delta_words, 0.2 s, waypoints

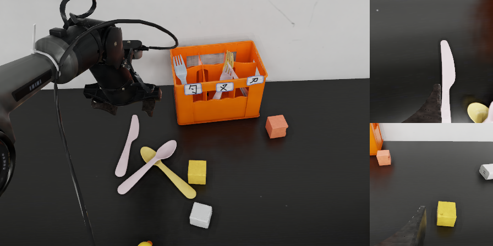R 353 432 157, 10 38 92, 99 -5 -9, 100. L -129 464 445, 6 96 29, 99 -2 -12, 71. Camera 558, -3 75 66, 100 4 0

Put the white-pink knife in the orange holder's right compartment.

R right 0 L left 14 down 24 near 5 tipnear 8 ccw 3 tipleft 3 open 1
